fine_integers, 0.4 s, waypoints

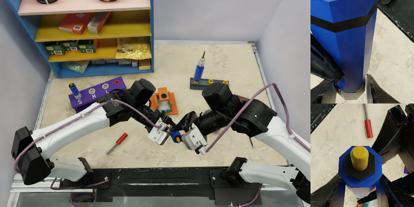R 89 -48 286, -22 82 -53, 66 53 53, 30. L 126 -42 236, -32 -82 -47, -70 54 -47, 28. Camera -165 22 949, 49 0 -87, -1 -100 0
8925,-4814,28607,-7229,-22485,-10974,3001,12558,-4194,23567,7006,-21312,10381,2829

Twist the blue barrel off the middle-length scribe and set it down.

8783,-4877,28379,-7648,-22176,-11372,0,12406,-4182,23251,7290,-21092,10834,0
